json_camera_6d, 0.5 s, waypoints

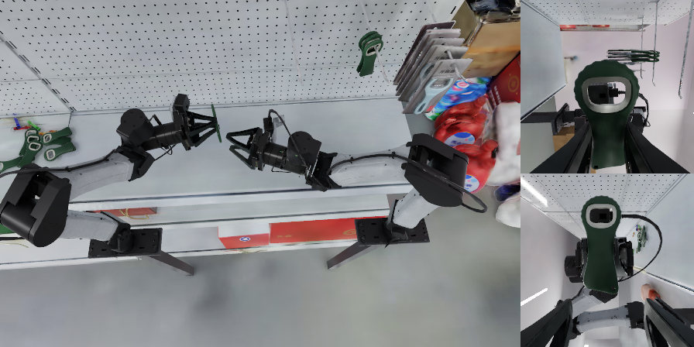R -68 -78 785, -94 -30 15, 2 40 92, 61. L -123 -128 801, 97 -23 6, -3 -39 -92, 30. Camera 928, -1 -39 -92
{"right": {"position": [-0.068, -0.078, 0.785], "rotation": [0.331, -0.869, 0.367, 0.025, 0.396, 0.918], "gripper": 0.061}, "left": {"position": [-0.123, -0.128, 0.801], "rotation": [-0.239, -0.891, 0.385, -0.034, -0.389, -0.921], "gripper": 0.030}}

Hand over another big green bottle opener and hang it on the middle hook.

{"right": {"position": [-0.101, -0.094, 0.787], "rotation": [0.301, -0.870, 0.390, 0.023, 0.415, 0.910], "gripper": 0.062}, "left": {"position": [-0.123, -0.127, 0.803], "rotation": [-0.238, -0.887, 0.396, -0.027, -0.401, -0.916], "gripper": 0.000}}
